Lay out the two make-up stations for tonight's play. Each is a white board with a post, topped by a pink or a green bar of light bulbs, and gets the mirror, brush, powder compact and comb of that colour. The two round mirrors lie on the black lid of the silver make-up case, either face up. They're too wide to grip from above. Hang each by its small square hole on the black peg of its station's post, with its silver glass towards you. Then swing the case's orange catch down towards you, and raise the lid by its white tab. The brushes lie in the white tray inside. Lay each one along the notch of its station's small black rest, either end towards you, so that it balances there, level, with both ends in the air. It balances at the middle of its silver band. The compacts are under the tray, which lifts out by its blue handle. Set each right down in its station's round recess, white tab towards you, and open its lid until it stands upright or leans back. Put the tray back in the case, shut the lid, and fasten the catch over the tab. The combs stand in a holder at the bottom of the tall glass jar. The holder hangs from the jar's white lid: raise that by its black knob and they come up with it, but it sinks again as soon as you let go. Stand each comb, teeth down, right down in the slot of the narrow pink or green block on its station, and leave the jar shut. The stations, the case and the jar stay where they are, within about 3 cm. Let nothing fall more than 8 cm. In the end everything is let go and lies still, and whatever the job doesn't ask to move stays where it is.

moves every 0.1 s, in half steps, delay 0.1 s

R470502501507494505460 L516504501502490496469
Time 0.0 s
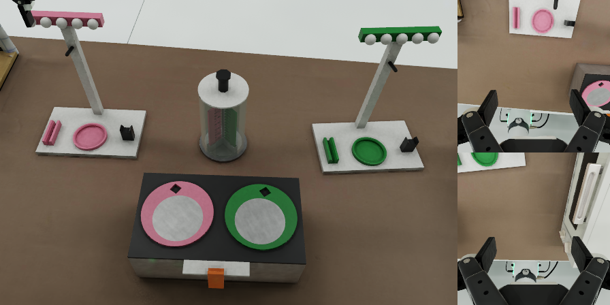C554 R615603363503599486600497497087e602545255 L410600381503600491600498505088e398546270

R440506503515488513460 L530510501501478490469
R418508503520484518460 L542514502503470486470
R403510492524480520463 L552518501503466484485
R400506485526480522479 L556518499502464482500
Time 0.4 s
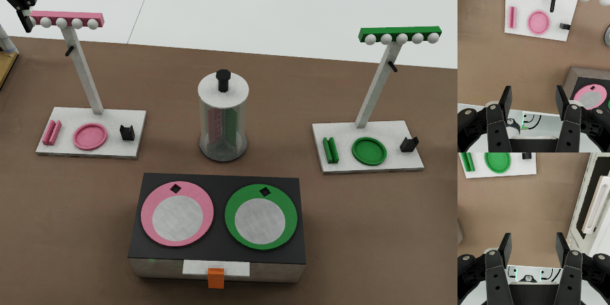C554 R607604366499600492600501502051e602545253 L413601382507599492599494513057e398546270

R404504478526480520487 L556514497501464484500
R404506476528480520500 L556512493500464482500
R402506479528478520500 L557510491500462482500
R406508480528480520500 L553510489500464482500
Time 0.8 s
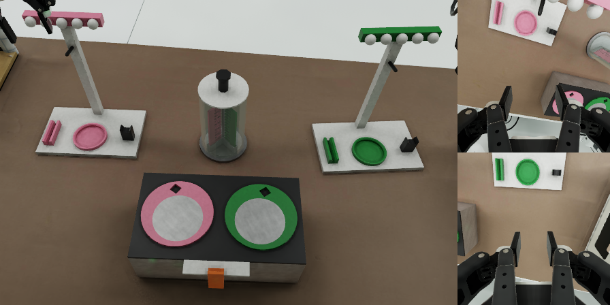C554 R593605367490599504599509512034e600543246 L420604384516599493595487529057e398546270

R406510480528480520500 L555510487500462482500
R404510482530480517500 L555508485498462480500
R410508482530482517500 L553506483498464482500
R408506480529482515500 L553506483496464480500
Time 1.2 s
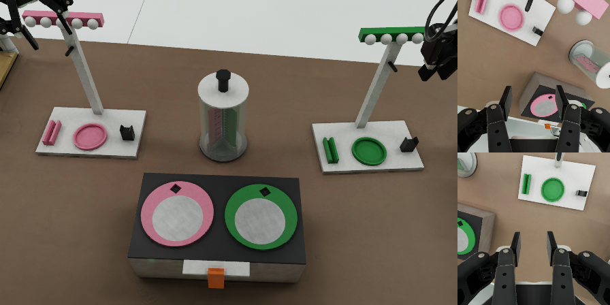C554 R579607368481597515596515524034e600543238 L428606385525597495587480545057e398546269

R406506480531480515500 L555508485496462480500
R412504480529482515500 L553506485496464480500
R410506482531482515500 L555508485496464480500
R410506482533482513500 L555506485494462480500
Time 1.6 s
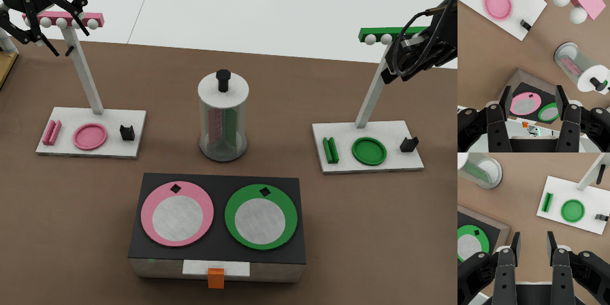C554 R564608368472592527592518535034e599543232 L435608385534594498577474559057e399546268

R414504483531484513500 L553506483494464480500
R412504482531484511500 L553506483492464481500
R412504482533484511500 L553506485492464479500
R418502483533484511500 L551504485492466481500
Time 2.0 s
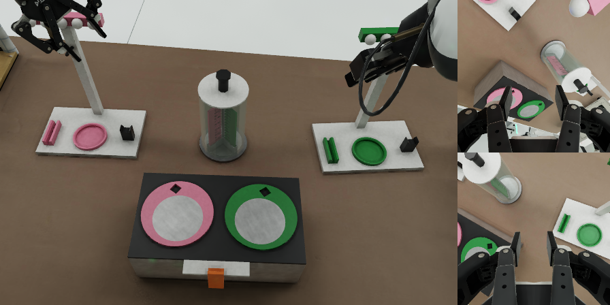C554 R550609369464585538588517545034e599543229 L442611386542591500564470571057e399546266

R416502483533484509500 L551506485490466481500
R416502483535486509500 L553504485488464479500
R420500485533486509500 L551504485490466479500
R419504487533486507500 L551504485488466479500
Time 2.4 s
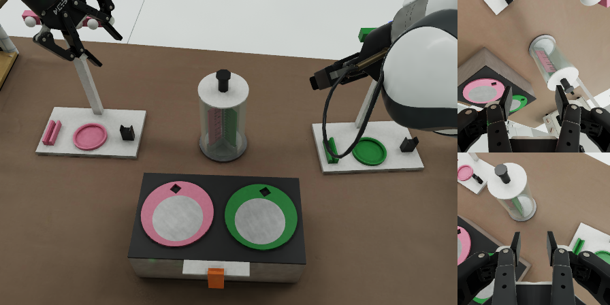C554 R536610369457576548583512555034e599543228 L449613386550587502549469581056e399546266

R417506491535488507500 L551504485488466479500
R419508497533488505500 L549502486488466479500
R419522511528490504500 L549502486486466479500
R420534527522492502500 L549504486484466477500
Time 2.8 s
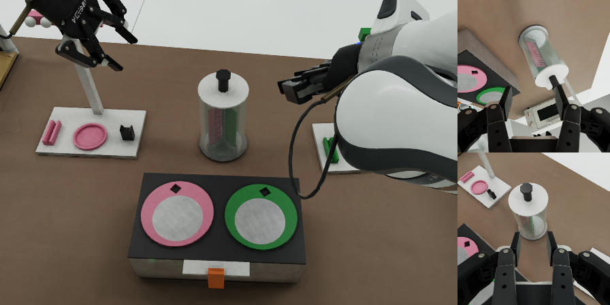C554 R523610367450565557578506562034e599543230 L457615387558581505534471589056e400546266

R429538538518496502500 L547502486486468479500
R451526538512498501500 L555504487482466476500
R469510535508500501500 L561506489479462472500
R486496527 L567510490475460470500
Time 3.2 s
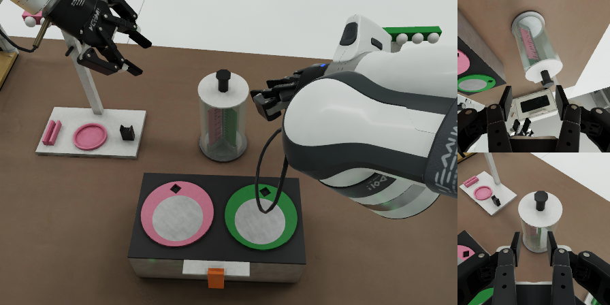C554 R513616368448560561576501565034e596543238 L464617387566575508517475595056e400546265

R496488520 L570514492473460468500
R497486514 L570516494471460468500
R497490510 L570516498469462469500
R497494508 L550512500478472478500
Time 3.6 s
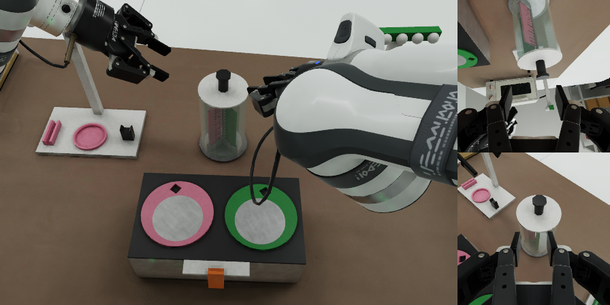C554 R512616371448559561576500564034e595543241 L474619386575565511496487599056e401546265

R497498506 L545514504484480483500
R498502504 L539514507489486489500
R498502504 L537514509491488491500
L537514507491490493500
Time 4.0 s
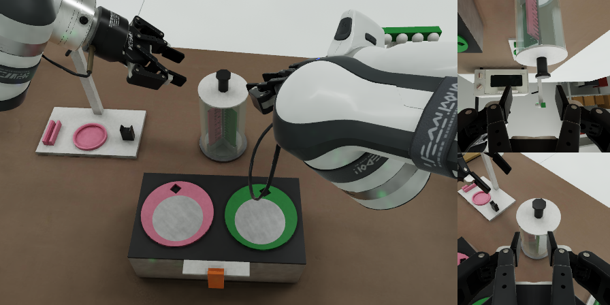C554 R512615371448558562577500564034e594543241 L480622386578561513487495599056e402546267

L533510507493492493500
L531506507493492493500
L527504510495492492500
L527502510495492494500
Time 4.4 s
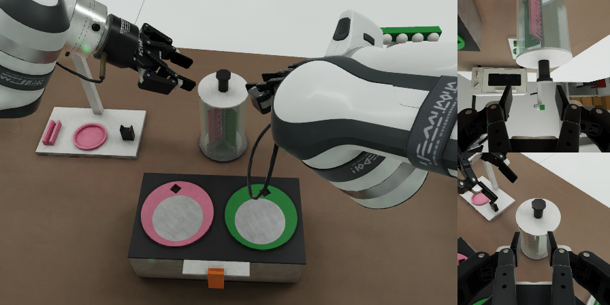C554 R512615372448559562577500564034e594543241 L484625386579559513486497599056e403546269

L527502510495492494500
L525500510495494494500
L521496510495494494500
L515494511497494494500
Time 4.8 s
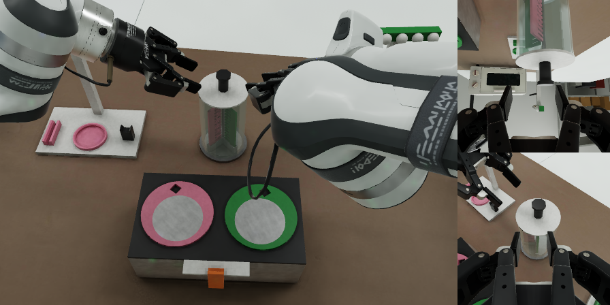C554 R512615372448559562577500564034e594543241 L486627386580559513485499599056e403547270

L513490511497494494500
L513490511498494496500
L513490511498494496500
L511492509498496496500
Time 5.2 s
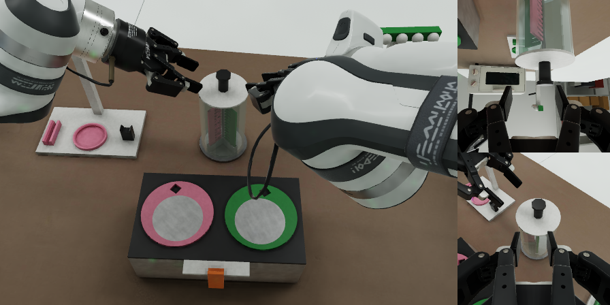C554 R512615372448559562577500564034e594543241 L486626386580558514484499599056e404547270

L508496505
L504500504
hold
hold
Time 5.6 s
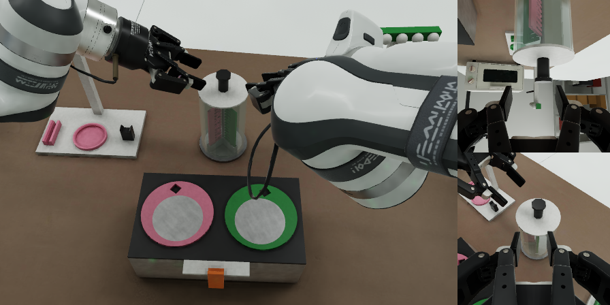C554 R512615372448559562577500564034e594543241 L488626387581557514482500598056e404547271

hold
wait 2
L519514514500500500494
L541528531500500500494
L541528531500500500495
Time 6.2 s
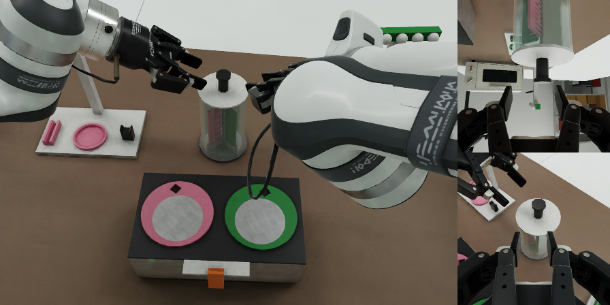C554 R512615372448559562577500564034e594543241 L489626388581557515482500598053e404547272

L549534532
L549536530
L542530524
L536524517
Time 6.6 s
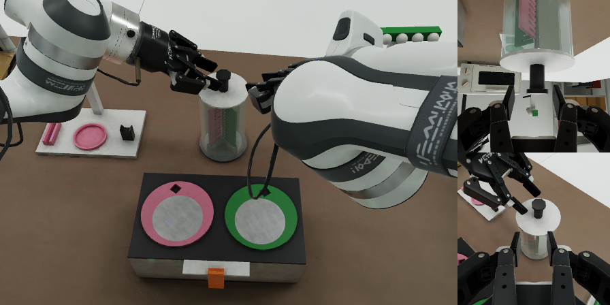C554 R512615372448559562577500564034e594543241 L496631392580558515482501598051e406550279

L521514510
L509506507
L500500504
L498496502
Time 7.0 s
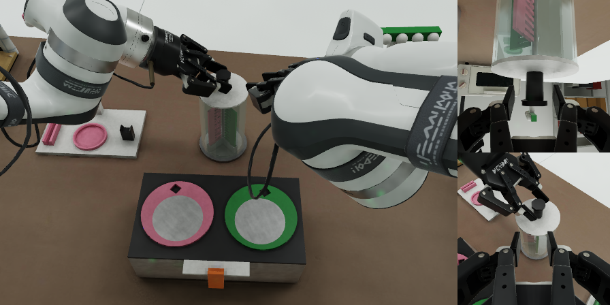C554 R512615372448559562577500564034e594543241 L499634393580558514482501598051e408551282

L498496502
hold
L498498500502500500460
L496500500502500500460
L498500500502502500460
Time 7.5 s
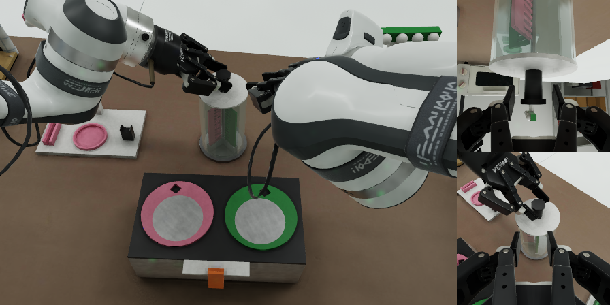C554 R512615372448559562577500564034e594543241 L499634393581557515481501598042e408551282

L498500498502502500466
L498462498502502500470
L498422498502502500470
L498384498502502500470
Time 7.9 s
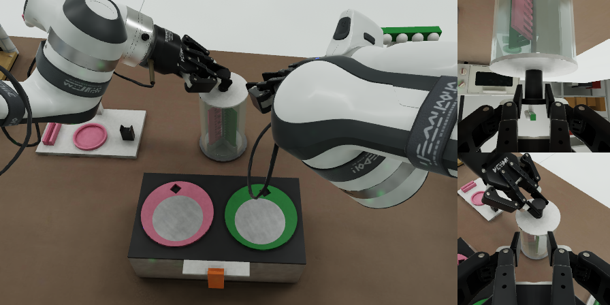C554 R512615372448559562577500564034e594543241 L500633394581557515481501598031e408551282

L496354496
L491340493
L487340491
L487344491
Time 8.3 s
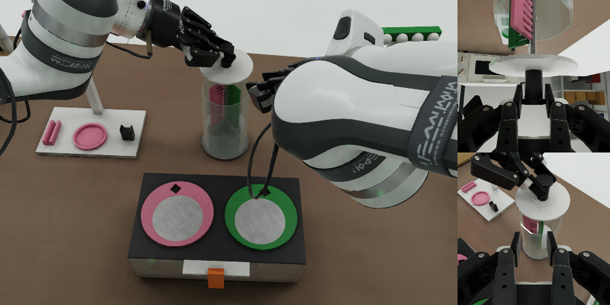C554 R512615372448558562577500564034e594543241 L501616395582556515482500598031e407550278

L487350491
L487392491499502506490
L487434489499500506490
L487470489497500506490
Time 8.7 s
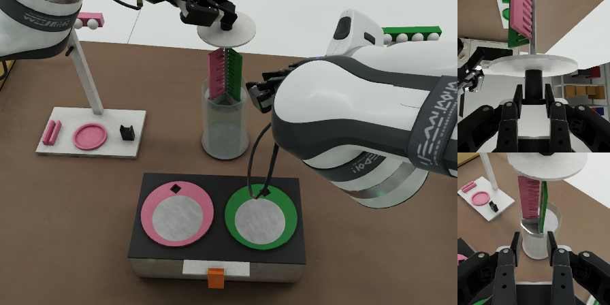C554 R512615372448558562577500564034e594543241 L501597395582555516482500598031e405548274

L487490489497500508490
L487494489497502508490
L487494489497502508490
L487494491497502506490
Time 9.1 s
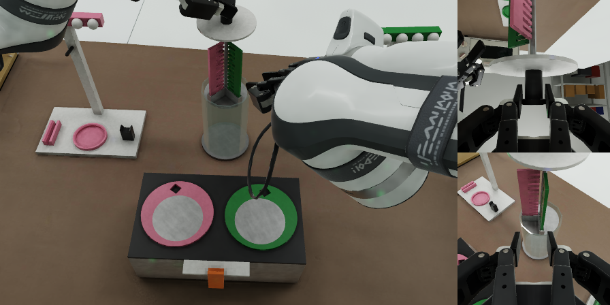C554 R512615372448558562577500564034e594543241 L501595395582555516482500598031e405548273

L489496491
L491500493
L491502493
L493502495
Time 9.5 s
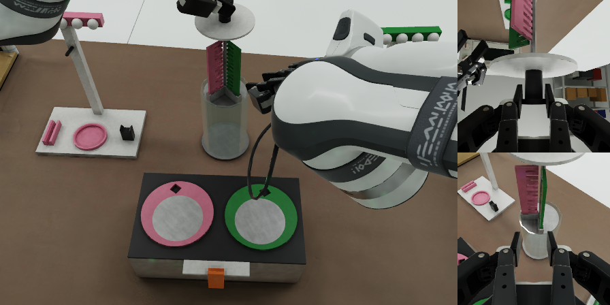C554 R512615372448559562577500564034e594543241 L500594394581557514483500598031e405548273

L496504496
L498504496
L500504496
L500504496
L500504496
L500504496
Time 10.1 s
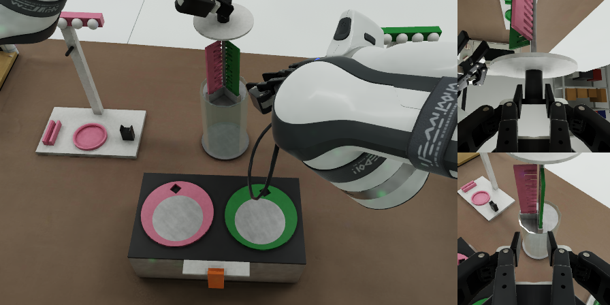C554 R512615372448559562577500564034e594543241 L499594394581557514483500598031e405548273

hold
hold
hold
hold
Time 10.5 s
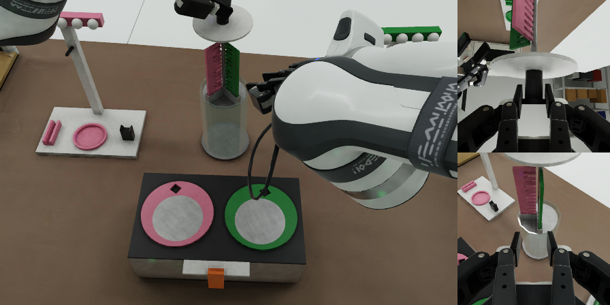C554 R512615371448559562577500564034e594543242 L499595393581558514483501598031e405548273

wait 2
R488516523
R478532546
R468544565
R453554586502498500494
R443560599502498500494
R440558594502498498494
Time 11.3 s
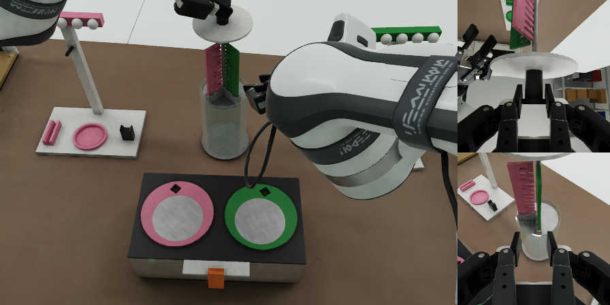C554 R510619375447559561576501565032e591544246 L499595393581558514482501598031e405548272

R445552585
R457538562
R470522545
R481510532
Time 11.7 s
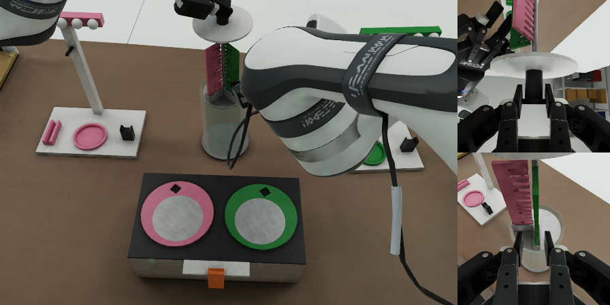C554 R505626383447560560575501566028e584547255 L499595393581558514482501598031e405548272

R486506525
R488506523
R488508521
R490510519504502500472
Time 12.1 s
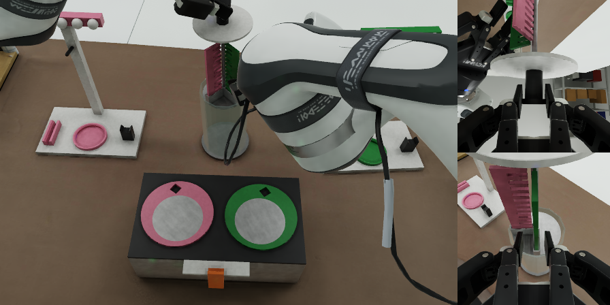C554 R504626385447559560575501566028e583548257 L499595393581558514482501598031e405548272

R491510517502502500472
R495508512502502498473
R499502508502502498488
R498480498 L502496502
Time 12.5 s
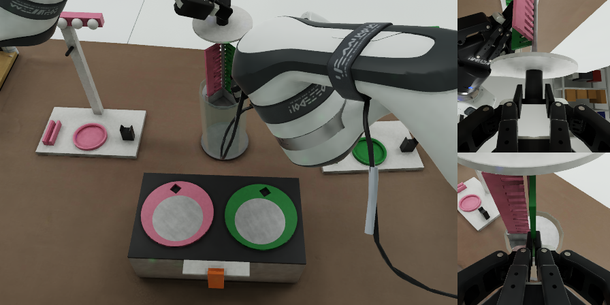C554 R503627387447559561576501565005e581549259 L499595393580558514482501598031e405548272

R500458498 L504494500
R502448496 L504496500
R503442494 L506500497
R505448490 L505506493
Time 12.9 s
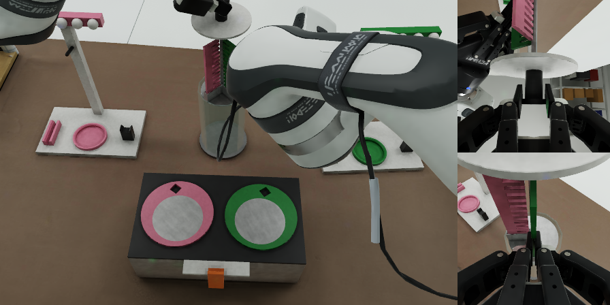C554 R502625388448560561576499565005e581549259 L498594394580557516480500598031e405547272

R507454487 L507508491
R507460487 L507510491
R507464487 L507510491
R518468476 L507510491
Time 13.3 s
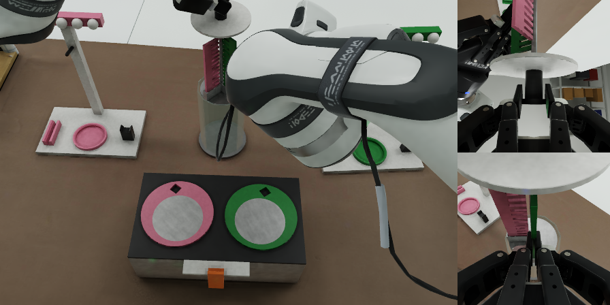C554 R502623389448559562576499565005e582549258 L498593395580557516480500598031e405547272

R527468467 L507510491
R552470451 L507510491
R575472435 L506508495
R582478433 L500504502
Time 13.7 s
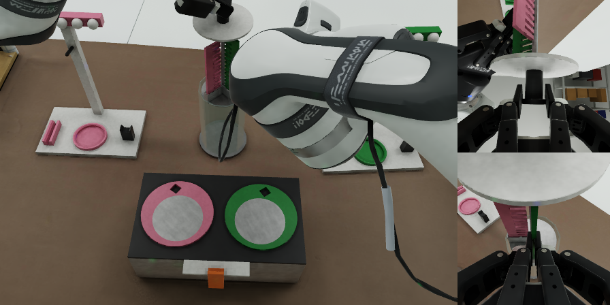C554 R503622387448559562576499564005e583548256 L500594393581558514483500599031e405547272

R594494423499498494496 L493498511
R597510415499496488496 L489494517
R595522411499496484496 L491492517
R596532409502494476496 L491490515
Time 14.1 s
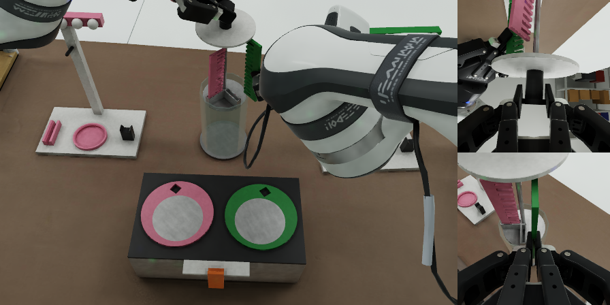C554 R513621382450559563577497564005e589545250 L500596391581558512484501599031e405547272

R596538409503494470496 L491490515
R594542407501496468496 L493492513
R573532421500498478496 L495492510
R575534421500498476496 L497516510
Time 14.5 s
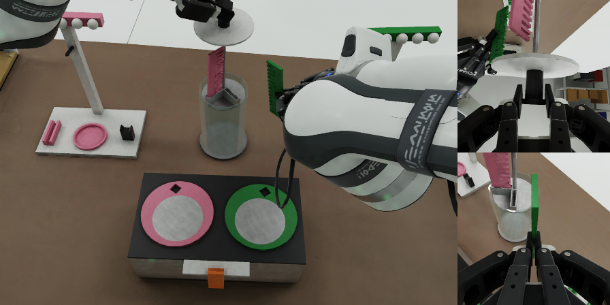C554 R524627375457565563574485566005e593544244 L499595392581557513483502599031e405548272

R579534421502496472496 L499542508
R587540416501496468496 L499566506
R576534425500498474496 L500562504
R559520439511478463496 L500580500
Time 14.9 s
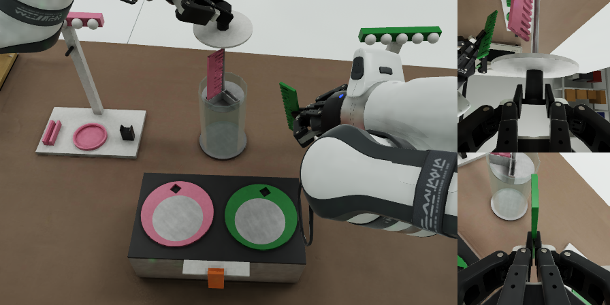C554 R532632369464569563570475567005e595543238 L499599394581557513482503598031e405548273

R540508452520456450496 L502590498
R529502461524450450496 L502586496506500503490
R527502465527442443496 L503596494506500503490
R523502466529436439496 L503602494506500503490
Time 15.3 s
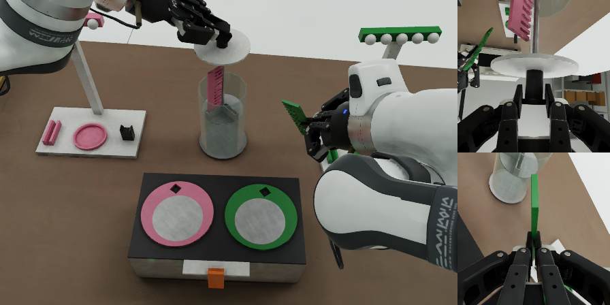C554 R535634366467570563549456576005e596543235 L499609394581556513482503598031e406549276

R521504466527442443496 L501594492506502503490
R521502464529434439496 L501600492504502504490
R521502464532426433496 L501604492505502506490
R521502464525440446496 L501584492505502506490
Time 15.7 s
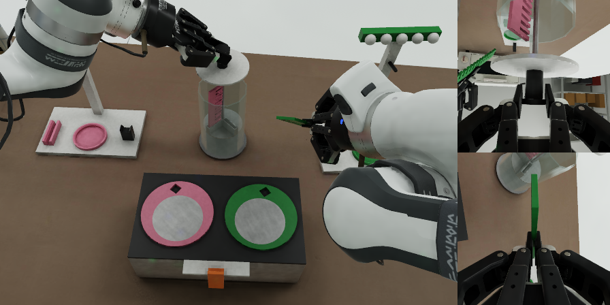C554 R535634366467571562507436576005e597543236 L499621394582556514481503598031e406550279

R519502462529436441496 L501574492507502505490
R517502460534426433496 L501562490506502503490
R517502460540414424496 L499544490506502503490
R519504460539410420496 L499532490506502503490
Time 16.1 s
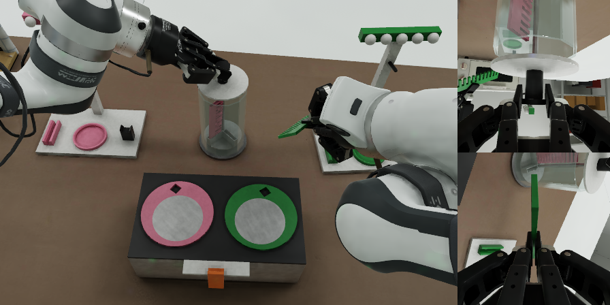C554 R535633367468571563459430558005e599543237 L499630395582556513482503598031e407551282

R519504460541408418496 L501520490507502505490
R516502458541408418496 L499514490507500505490
R532522473526432431496 L499514490507500505526
R549542490513458447496 L499512490506500503526
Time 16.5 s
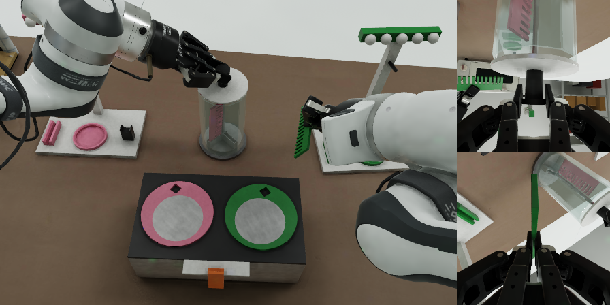C554 R536634367468571563416449515005e602543238 L499632395582556514482503598031e407552283

R563560505504478455496 L499510490504502504526
R557560505499488466496 L499506490502502502518
R556566517497492468496 L481482488500500502506
R554568525497492466496 L461458485
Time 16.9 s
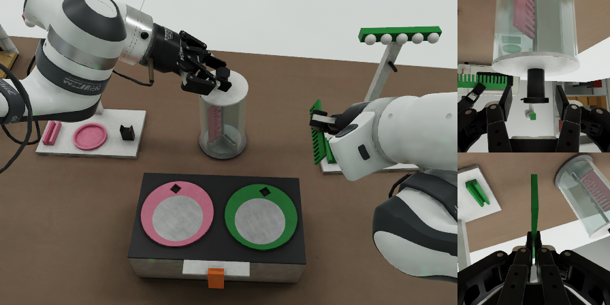C554 R543639369474573563406466501005e600543240 L499633394581557514482500598057e407551282

R557574535495492462496 L442438483498500504500
R551562530495498470496 L444444483
R549564532494498472496 L444460477493500513500
R551566534494498472496 L448480475488500525500
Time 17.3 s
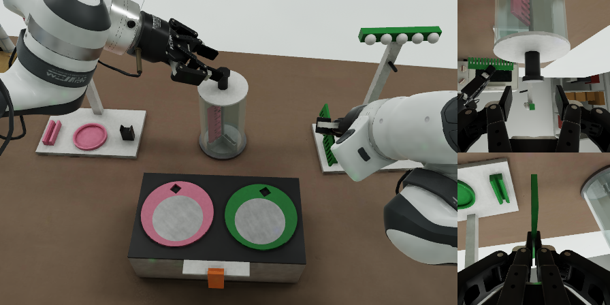C554 R549647374483577562402481497005e597544247 L495626394581556517481497598057e406549278

R555570537493498468496 L450490474485500531500
R547558530494498474496 L460494479486500525500
R533566529496500480496 L460494483486500527500
R523576528497500486496 L459498486487500531500
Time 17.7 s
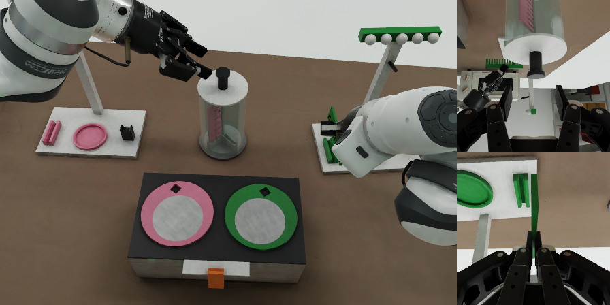C554 R556656381492580559400494494005e596546257 L490623392574566516482497598057e405548273

R521590528497502488496 L455500486485500535500
R520574524497502492496 L463496491486498527500
R518550517497504494496 L457494492487498533500
R510524505 L449494490486498541500
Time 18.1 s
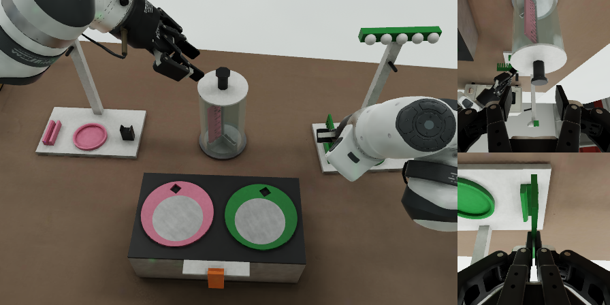C554 R557667385495581558400498494005e596550267 L486623390564575513483497599057e405547272

R508506495 L441492487484496550500
R509498489 L437488490485494554500
R513498485 L437488490485494556500
R513500485 L439488491485494556500
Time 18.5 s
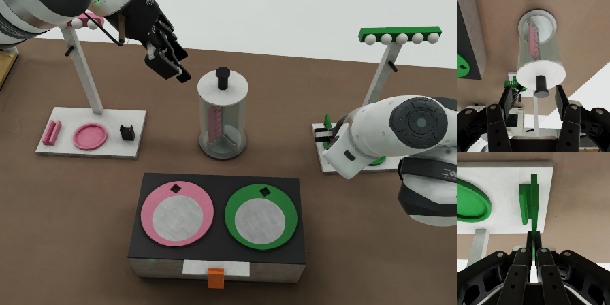C554 R557669387495581558400498494005e596551270 L479622387546588509485498599057e405547271

R513498485 L441492495487492553500
R513496487 L448494501488492549500
R509494489 L455500508490492543500
R507492489 L465506515493492531500
